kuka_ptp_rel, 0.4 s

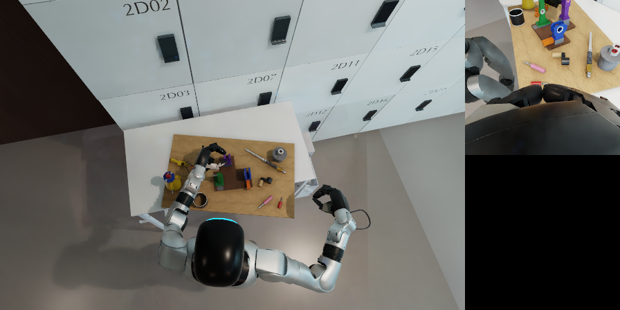R joints 16 -60 -28 -1 10 18 38, 238 -315 157, 15 80 -58, 97 -23 -6, 0, tips -25 84 130, -23 89 123, -55 42 57. L joints -32 15 -21 25 -6 22 6, 393 31 100, 21 -96 -18, 98 21 2, 28, tips 26 63 128, 31 101 127, 56 43 50. Camera -14 -21 1181, 36 2 -93, 8 -100 1

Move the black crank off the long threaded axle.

R: PTP_REL {A1 -8.30, A2 1.64, A3 10.72, A4 6.29, A5 -7.55, A6 -8.54, A7 -6.62}
L: PTP_REL {A1 2.33, A2 4.29, A3 1.77, A4 -4.08, A5 -1.03, A6 0.57, A7 -2.94}
L: GRIP(33.6)
